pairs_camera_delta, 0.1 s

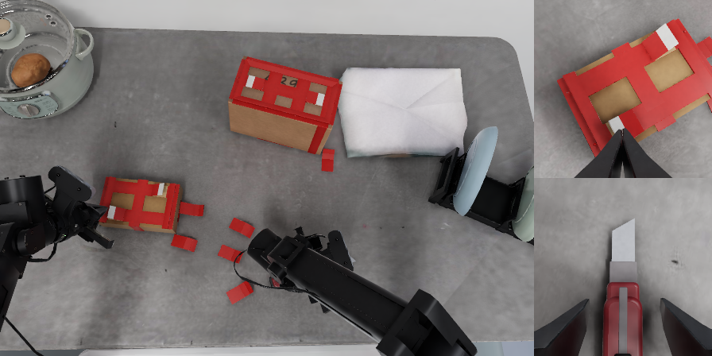R 122 190 851, 45 16 88, 29 91 -31, 51. L -321 64 775, 26 -12 96, 83 53 -16, 0. Camera 880, 5 -32 -95

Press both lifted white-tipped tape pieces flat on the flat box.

R: position x=-1 y=-8 z=-27 rotation rx=+0.0 ry=+0.1 rz=-0.1 grip=+1 | L: position x=+0 y=+0 z=+0
